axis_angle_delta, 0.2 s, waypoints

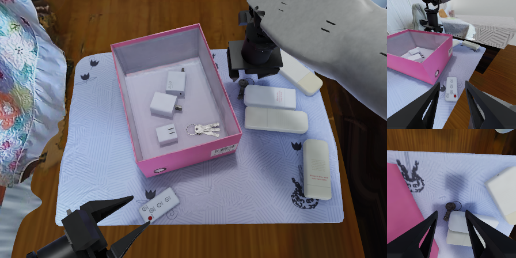R 655 -197 37, 10 0 -100, -9 -100 -1, 57. L 380 72 91, 43 -83 -35, -89 -46 0, 50. Base. Camera 320 -25 551, 39 -5 -92, -16 -99 -1

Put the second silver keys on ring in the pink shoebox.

right position: 0.0 -0.2 0.0; rotation: -0.98 -0.15 0.13 0.2; gripper: 5.8
left position: 0.0 0.0 0.0; rotation: 0.76 0.03 -0.65 0.1; gripper: 5.2
